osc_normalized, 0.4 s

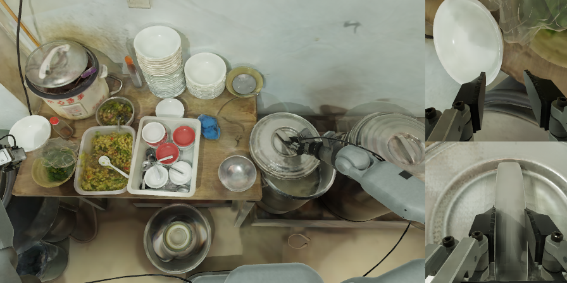R 573 -228 72, 56 43 -71, 60 -80 -1, 26. L 510 792 151, 51 20 -84, -78 -31 -55, 34. Camera 103 88 1095, 42 -1 -91, -3 -100 0

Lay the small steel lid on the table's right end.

[0.239, 0.238, -0.004, 0.001, 0.002, -0.047, 1.00, 0.000, 0.000, 0.000, 0.000, 0.000, 0.000, 0.33]
